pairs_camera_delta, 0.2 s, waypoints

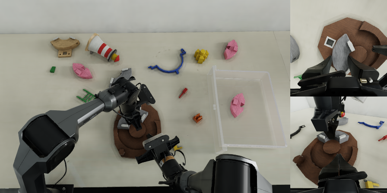R 16 153 805, -39 -44 81, 89 -40 22, 0. L -55 74 831, 0 42 91, 44 81 -37, 45. Camera 834, 0 -42 -91

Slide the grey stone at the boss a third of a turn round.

R: position x=+5 y=+15 z=+9 rotation rx=-2.3 ry=+1.8 rz=-2.5 | L: position x=+12 y=+1 z=-2 rotation rx=+0.4 ry=+4.7 rz=+11.0 grip=-11
